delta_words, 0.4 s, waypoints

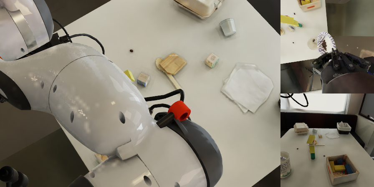R -292 885 438, -9 99 -5, -87 -10 -48, 9. Camera 1125, 0 93 37, 100 0 0

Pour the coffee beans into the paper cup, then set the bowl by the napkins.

R right 30 up 9 away 16 tipnear 4 tipleft 9 close 1
